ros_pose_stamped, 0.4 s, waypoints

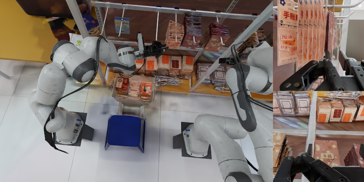R 348 -498 854, 49 2 -87, -3 100 0, 88. L 517 -179 726, 19 -95 24, -98 -19 4, 23. Camera -159 -25 1583, 37 2 -93, 9 -100 1
right_pose: {position: {x: 0.3476, y: -0.4982, z: 0.8541}, orientation: {x: -0.016, y: 0.967, z: 0.004, w: 0.256}}
right_gripper: {position: 0.0876}
left_pose: {position: {x: 0.5173, y: -0.1792, z: 0.7259}, orientation: {x: 0.484, y: -0.379, z: 0.601, w: 0.511}}
left_gripper: {position: 0.0227}

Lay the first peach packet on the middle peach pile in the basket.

left_pose: {position: {x: 0.5168, y: -0.1782, z: 0.7259}, orientation: {x: 0.484, y: -0.377, z: 0.602, w: 0.510}}
left_gripper: {position: 0.0004}
